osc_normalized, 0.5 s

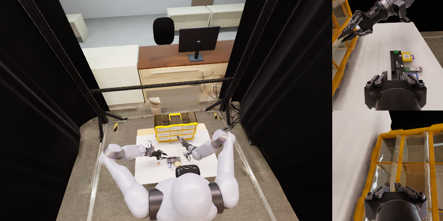R 592 -67 103, 81 47 -34, 29 18 94, 14. L 416 60 67, -2 -76 -64, -100 2 0, 27. Camera -80 74 1383, 63 -3 -78, -9 -100 -3

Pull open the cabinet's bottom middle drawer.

[-0.204, 0.002, 0.000, 0.000, 0.000, 0.000, 0.84, 0.000, 0.000, 0.000, 0.000, 0.000, 0.000, 0.41]
